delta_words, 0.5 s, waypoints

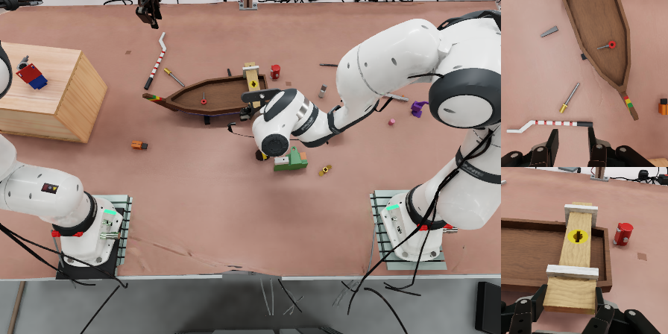R 24 913 597, -10 64 76, 99 -2 15, 57. L -293 700 770, 0 100 1, -18 1 -98, 37. Camera 1027, 0 93 37, 100 0 0

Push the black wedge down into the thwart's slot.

R right 1 near 1 tipaway 0 close 39 L right 125 down 120 away 16 cw 37 tipleft 1 close 1
